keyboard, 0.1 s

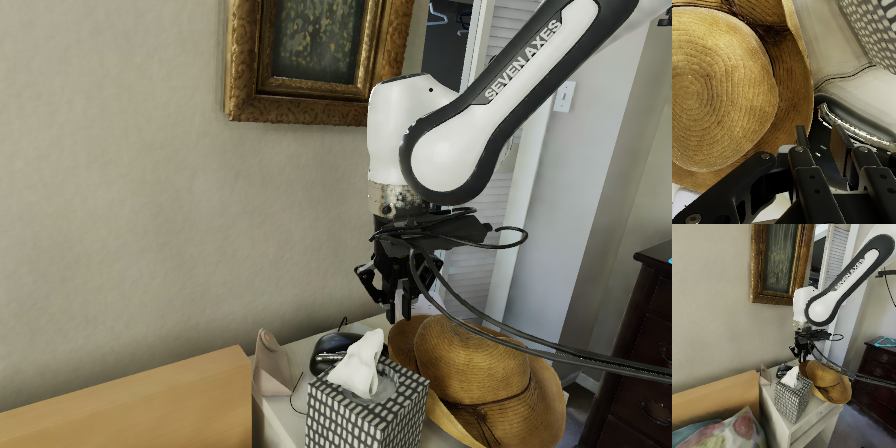R 118 351 575, 10 99 1, -96 10 -28, 23. Camera 503, 2 34 94, 100 -6 0

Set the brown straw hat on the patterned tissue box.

> f2
